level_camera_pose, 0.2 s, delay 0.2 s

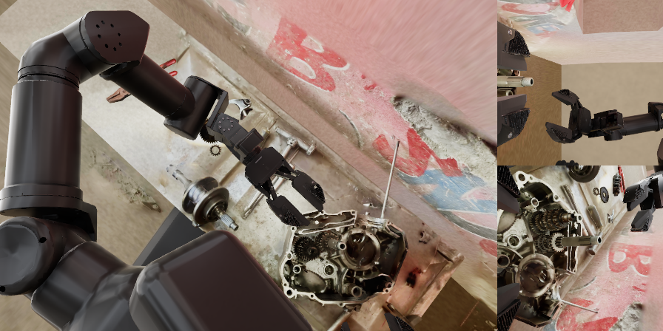R 242 790 -190, -17 57 80, 98 0 20, 81. L 128 743 19, 71 3 -70, -70 -1 -71, 30. Camera 1007, 0 99 16, 100 0 0
R560697203483557580598500520081 L532686255571503430430499429030

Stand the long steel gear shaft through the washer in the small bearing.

R560697203483557580598500520080 L531684256571503430430500429030
